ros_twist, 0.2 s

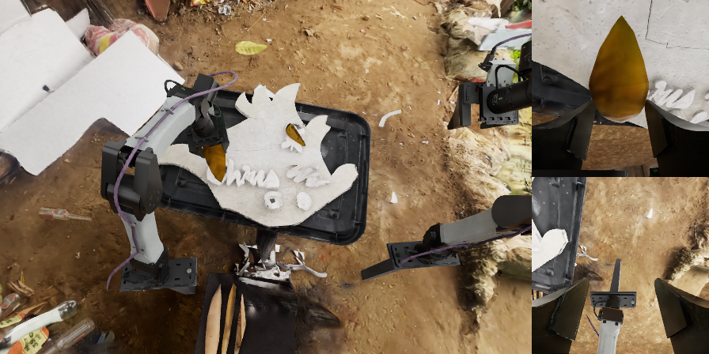R 274 -446 307, 45 1 -89, -1 -100 -2, 87. L 342 232 115, 16 -12 -98, 12 -98 14, 65. Camera -137 146 910, 43 -8 -90, -8 -100 5

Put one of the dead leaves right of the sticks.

right_twist: {linear: {x: 0.000, y: 0.000, z: 0.000}, angular: {x: 0.00, y: 0.00, z: 0.00}}
right_gripper: {position: 0.087}
left_twist: {linear: {x: 0.004, y: 0.000, z: 0.003}, angular: {x: 0.00, y: 0.00, z: 0.00}}
left_gripper: {position: 0.063}
